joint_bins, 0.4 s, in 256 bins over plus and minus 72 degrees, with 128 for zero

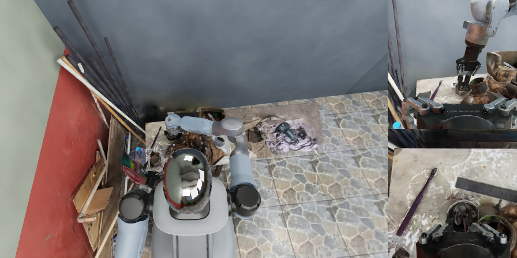R joints -161 -88 106 68 152 -25 57, 510 148 39, 14 17 -97, 19 -97 -14, 19. L joints 125 -80 -35 -134 -10 -6 4, 292 206 160, 95 -15 -28, -15 -99 2, 103. Camera -121 -19 1339, 47 0 -88, -1 -100 -1

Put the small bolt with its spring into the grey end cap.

134 132 131 138 135 129 135 45 128 128 128 128 128 128 128 255
